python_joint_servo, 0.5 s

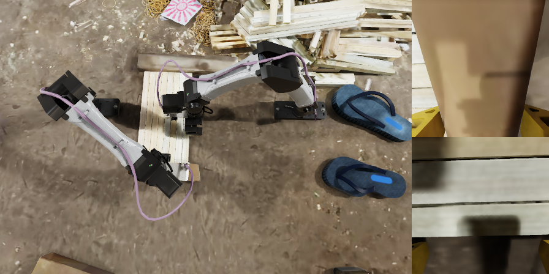R joints 96 125 89 -52 0 6, -38 6 12, 0 2 -100, 100 -2 0, 94. L joints -132 117 82 -56 -3 -37, -241 117 40, 4 -2 -100, -100 7 -4, 57. Camera -307 -29 873, 22 -1 -97, 1 -100 1
right.servo_j([1.667, 2.182, 1.546, -0.914, 0.005, 0.112])
right.gripper.move(0.094)
left.servo_j([-2.298, 2.037, 1.438, -0.979, -0.045, -0.654])
left.gripper.move(0.057)

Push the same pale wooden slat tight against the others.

right.servo_j([1.635, 2.255, 1.680, -0.978, 0.003, 0.083])
left.servo_j([-2.318, 2.050, 1.445, -0.956, -0.013, -0.683])
left.gripper.move(0.017)
